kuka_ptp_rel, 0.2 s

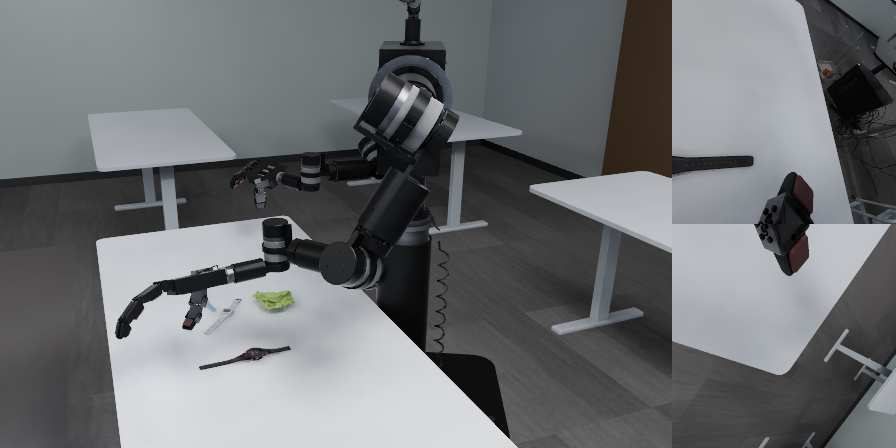R joints 122 -78 -126 -70 -64 62 67, 632 -496 148, 79 15 -60, 16 -99 -4, 117, tips -37 84 167, 69 210 227, 66 239 203, 64 257 170. L joints 59 79 127 68 65 -64 112, 609 496 124, 74 -16 -65, -18 -98 5, 122, tips -34 -91 164, 69 -223 214, 64 -250 188, 62 -267 155. Torso joints 34. Base. Camera 49 1868 930, 11 -93 -34, -99 -11 0

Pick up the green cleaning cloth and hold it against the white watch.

R: PTP_REL {A1 0.00, A2 -0.05, A3 -0.02, A4 0.27, A5 -0.16, A6 -0.03, A7 0.26}
L: PTP_REL {A1 0.00, A2 0.00, A3 0.00, A4 -0.28, A5 0.12, A6 0.03, A7 -0.25}
SET_torso({t1 -3.4})
